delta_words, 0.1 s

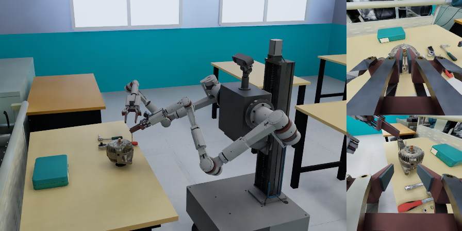R -246 732 1914, -2 47 -88, -100 0 2, 51. L -212 712 1732, -87 49 -1, -1 0 100, 8. Base. Camera 913, 0 34 94, 100 0 0

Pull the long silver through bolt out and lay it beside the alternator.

R right 0 tipaway 0 open 2 L right 2 down 4 near 5 tipaway 1 ccw 1 tipright 1 close 8 B500500500
